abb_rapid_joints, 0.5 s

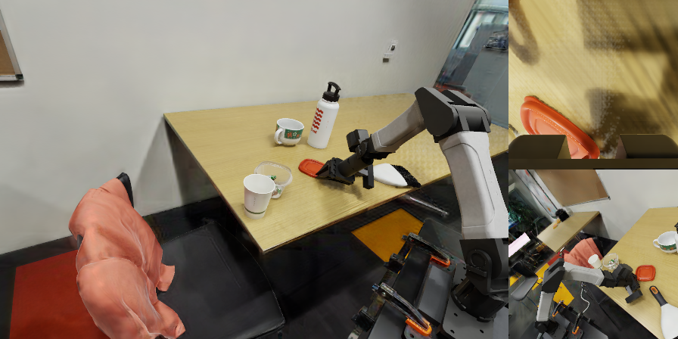R joints -39 141 85 -2 -11 106, 467 -286 17, 52 -18 -84, -49 74 -46, 11. Camera 173 519 534, 49 -68 -55, -74 -65 14
MoveAbsJ [-39.3,140.8,84.7,-2.3,-11.3,105.6], vmax, fine, tool0;
g_MoveTo 10.6;

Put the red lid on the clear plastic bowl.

MoveAbsJ [-38.6,129.7,81.6,-8.4,-9.3,105.3], vmax, fine, tool0;
g_MoveTo 5.4;
